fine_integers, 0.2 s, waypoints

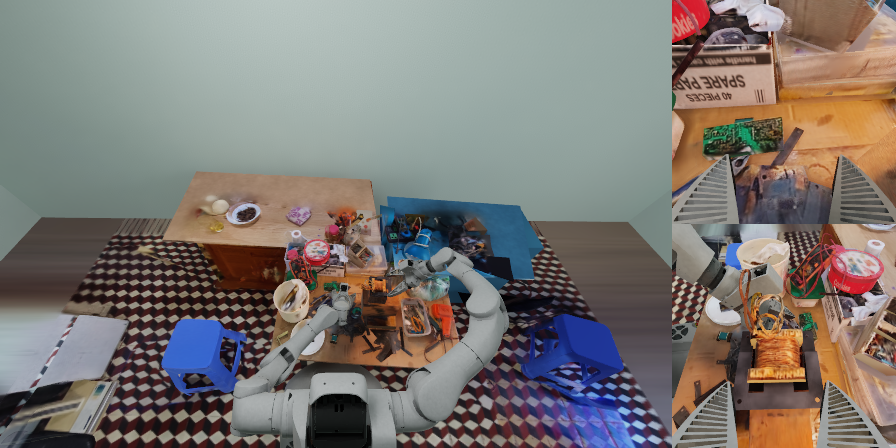R 537 -270 285, 5 59 -80, 99 -10 -1, 99. L 593 -58 78, 64 -10 -76, -15 -99 0, 112. Camera -69 18 1460, 65 -2 -76, -1 -100 2
53672,-26960,28500,-19578,-17623,-6405,9890,59298,-5806,7840,28942,-2188,10567,11235

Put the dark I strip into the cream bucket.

53676,-26557,28403,-19608,-17666,-6330,9604,59298,-5812,7846,28932,-2175,10577,11362
